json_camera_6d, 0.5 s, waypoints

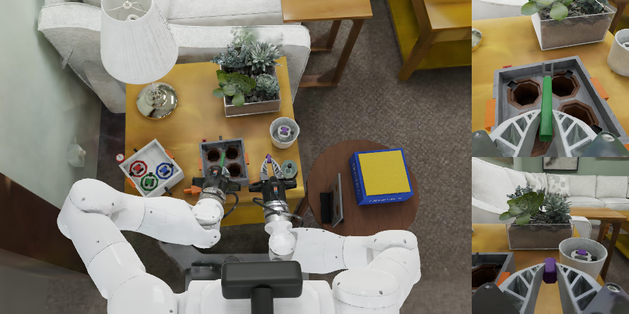R 106 20 1390, -8 -83 56, 100 -8 2, 17. L -48 41 1396, 11 -49 87, 99 12 -6, 11. Camera 1423, -1 -35 -94
{"right": {"position": [0.106, 0.020, 1.390], "rotation": [-0.030, -0.559, -0.829, 0.997, -0.081, 0.018], "gripper": 0.017}, "left": {"position": [-0.048, 0.041, 1.396], "rotation": [0.072, -0.865, -0.497, 0.992, 0.116, -0.058], "gripper": 0.011}}

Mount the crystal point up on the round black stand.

{"right": {"position": [0.106, 0.021, 1.390], "rotation": [-0.025, -0.567, -0.823, 0.997, -0.076, 0.022], "gripper": 0.012}, "left": {"position": [-0.047, 0.045, 1.406], "rotation": [0.074, -0.865, -0.497, 0.991, 0.119, -0.059], "gripper": 0.000}}
